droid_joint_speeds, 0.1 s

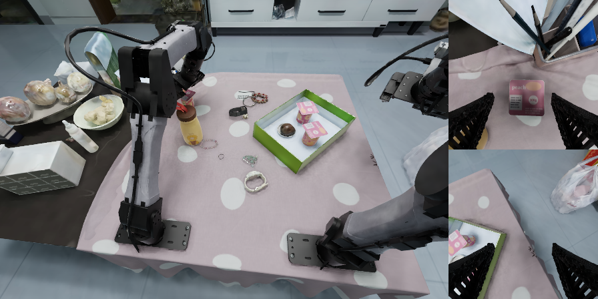R joints -29 88 77 -45 0 0, 349 -421 188, 49 -27 -83, -48 -88 0, 91. L joints -8 138 129 -74 -28 -72, 500 245 88, 17 46 -87, 91 -41 -4, 92. Camera -83 0 551, 56 10 -82, 11 -99 -5

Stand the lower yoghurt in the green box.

[0.00, 0.00, 0.00, 0.00, 0.00, 0.00, 0.03, 0.00, -0.04, -0.26, 0.23, 0.00, 0.00, 0.02]
